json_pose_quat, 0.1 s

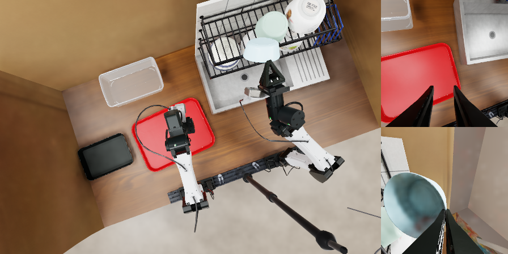R 408 -127 578, 88 0 48, -48 -4 87, 3. L 353 187 263, 36 -26 -90, -20 -96 20, 31. Camera 267 185 1306, 5 -1 -100, -34 -94 -1
{"right": {"position": [0.408, -0.127, 0.578], "rotation": [0.598, 0.365, 0.353, 0.620], "gripper": 0.003}, "left": {"position": [0.353, 0.187, 0.263], "rotation": [0.119, 0.971, -0.079, 0.193], "gripper": 0.031}}

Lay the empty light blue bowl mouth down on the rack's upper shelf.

{"right": {"position": [0.472, -0.104, 0.546], "rotation": [0.592, 0.298, 0.413, 0.624], "gripper": 0.001}, "left": {"gripper": 0.032}}
